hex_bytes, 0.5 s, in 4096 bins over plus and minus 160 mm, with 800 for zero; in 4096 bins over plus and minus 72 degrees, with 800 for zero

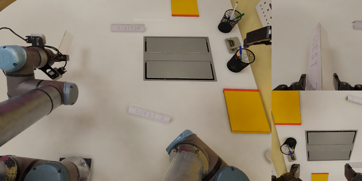R 341 353 289, -2 89 46, -100 -4 2, 88. L -372 630 443, 1 82 57, 100 0 -2, 56. Camera 765, -1 92 39, 100 1 0

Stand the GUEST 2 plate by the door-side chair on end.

8008008008008008000008C78057027FE4DE8049AF
